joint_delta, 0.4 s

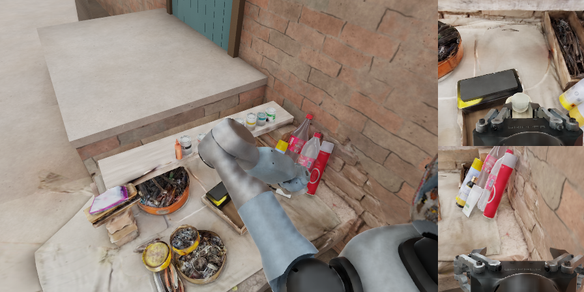R joints -110 78 72 136 17 -33 -39, 303 -334 232, 79 21 -58, 26 -97 0, 104. L joints 132 67 -74 -104 -158 -31 -60, 558 169 195, 57 27 -77, 43 -90 0, 27. Camera -143 393 1099, 72 -7 -69, -8 -100 1

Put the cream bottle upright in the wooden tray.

L517487490520513517503488
